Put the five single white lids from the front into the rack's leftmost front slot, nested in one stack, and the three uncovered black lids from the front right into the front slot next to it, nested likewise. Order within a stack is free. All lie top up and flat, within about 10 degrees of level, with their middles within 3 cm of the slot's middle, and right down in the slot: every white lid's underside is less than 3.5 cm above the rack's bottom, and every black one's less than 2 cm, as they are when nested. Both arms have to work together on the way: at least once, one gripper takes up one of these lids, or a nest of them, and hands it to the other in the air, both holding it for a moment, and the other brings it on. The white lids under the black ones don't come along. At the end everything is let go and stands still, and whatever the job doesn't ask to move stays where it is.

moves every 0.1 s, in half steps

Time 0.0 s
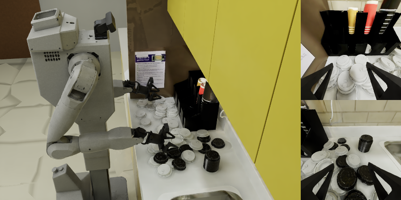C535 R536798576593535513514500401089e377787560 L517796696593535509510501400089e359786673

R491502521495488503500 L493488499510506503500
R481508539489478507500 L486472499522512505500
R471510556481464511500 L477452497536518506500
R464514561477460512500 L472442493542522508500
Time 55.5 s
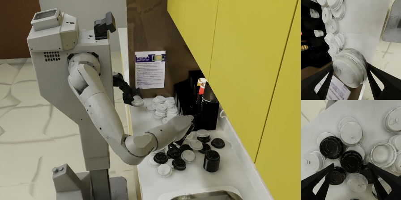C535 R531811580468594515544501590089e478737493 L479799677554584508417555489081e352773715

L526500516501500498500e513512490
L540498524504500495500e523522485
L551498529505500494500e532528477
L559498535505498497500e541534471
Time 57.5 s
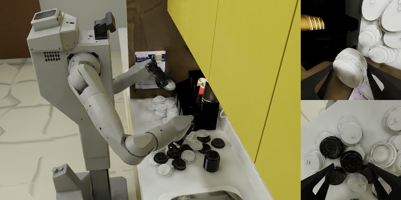C535 R531811580468594515544501590089e478737493 L534792718556582515419557490080e411796683

L528490513496502499500e545498479
L521494506e531498484
L512496504e520498491
L506498502e509500495
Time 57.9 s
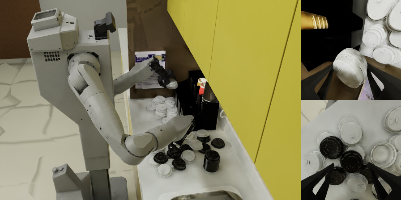C535 R531811580468594515544501590089e478737493 L538791719556582513419557489080e416796681

L502498501
hold
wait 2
L517502504
L535506508
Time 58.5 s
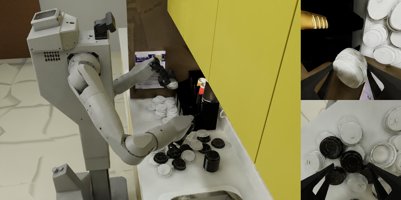C535 R531811580468594515544501590089e478737493 L538791719556582513419557489080e417796680

L557512510
L570514512e551490529
L568514508e549490529
L557510512
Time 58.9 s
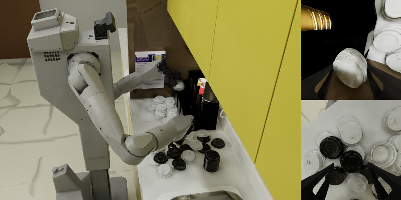C535 R531811580468594515544501590089e478737493 L551795721556582513418557490080e426794684

L540508511
L529506505
L513506503
L504502501
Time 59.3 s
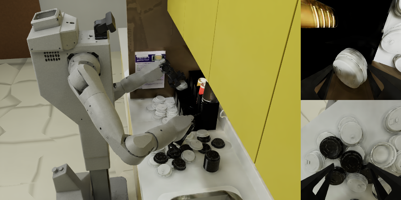C535 R531811580468594515544501590089e478737493 L556796723556582513419557489080e430793685

hold
hold
L500506500
L500512500
L500514500
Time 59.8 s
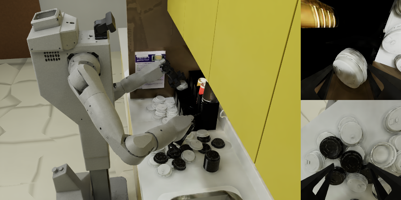C535 R531811580468594515544501590089e478737493 L556796723556582513419558489080e430793685

L498516499
L497518497
L498516499
L498518499
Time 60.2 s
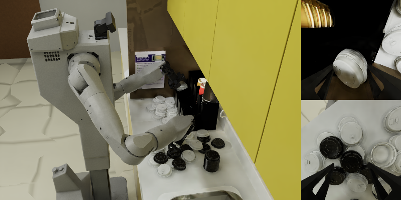C535 R531811580468594515544501590089e478737493 L556799723556582513419558489080e429793685

L498518499
L497516497
L497516497
L498518499
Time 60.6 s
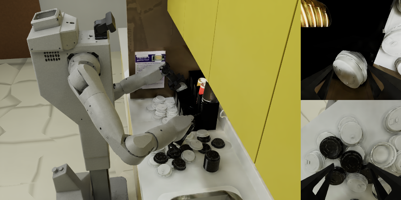C535 R531811580468594515544501590089e478737493 L556801723556582513419558489080e428794684

L498516499
L496516499
L497518497
L498516499
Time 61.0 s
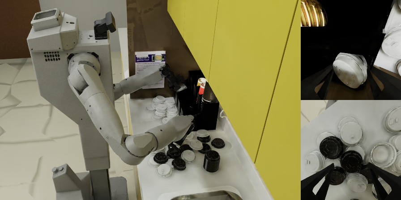C535 R531811580468594515544501590089e478737493 L556804723556582513419558489080e427794684

L498518499
L498516499
L497516500
L496518499
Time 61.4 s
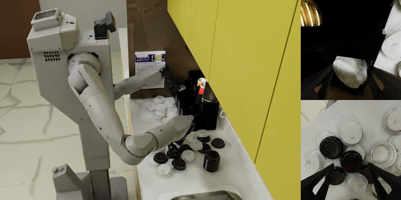C535 R531811580468594515544501590089e478737493 L556806723556582513419558489080e427794684

L497518500
L497516500
L497518500
L497518500
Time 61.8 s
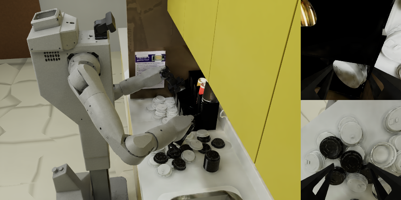C535 R531811580468594515544501590089e478737493 L556808723557581513419558489080e426794684

L497518500
L496518499
L497518500
L497516500
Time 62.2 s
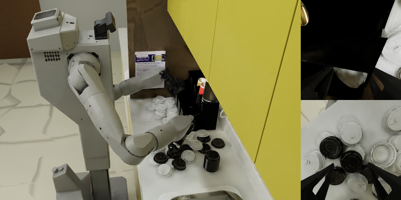C535 R531811580468594515544501590089e478737493 L556811723556582513419558489080e425794684

L496518499
L497518500
L497516500
L497514500
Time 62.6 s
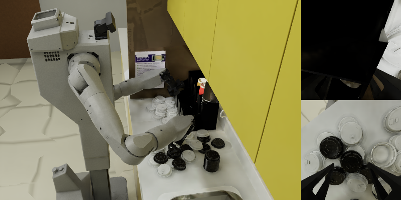C535 R531811580468594515544501590089e478737493 L556813723556582513419558489080e425794684

L497512500
L498514499
L497516500
L496512499e494500508
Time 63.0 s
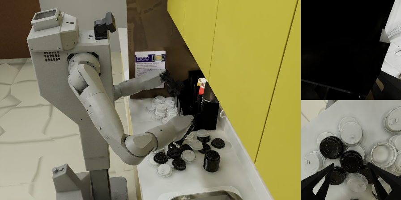C535 R531811580468594515544501590089e478737493 L556815723556581513419558489080e424794684

L496506499
L500500500
hold
hold
hold
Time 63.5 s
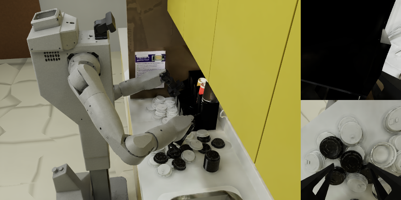C535 R531811580468594515544501590089e478737493 L556815723557581513419558489080e424794684

L498502499500500500514
L498502499500500500510
L500502500500500500507
hold
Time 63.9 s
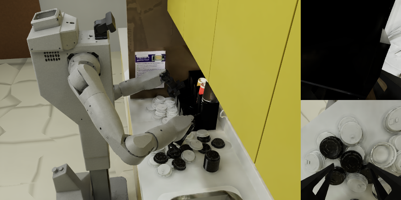C535 R531811580468594515544501590089e478737493 L556815723556582513419558489088e424794684

hold
hold
hold
hold
L488480498
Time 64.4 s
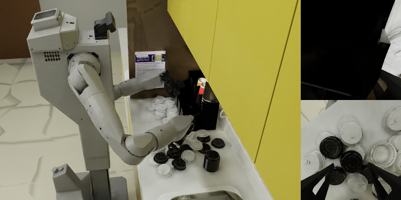C535 R531811580468594515544501590089e478737493 L556815723556582513419557489088e424795685

L478460498
L474446497
L473446499
L460436499
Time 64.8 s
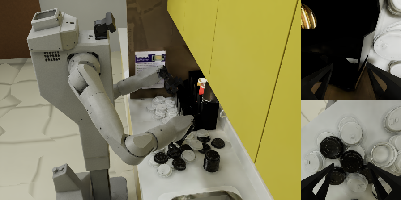C535 R531811580468594515544501590089e478737493 L551805721556582513419557489088e422795684

L449424500
L442410499
L439406500
L462442500
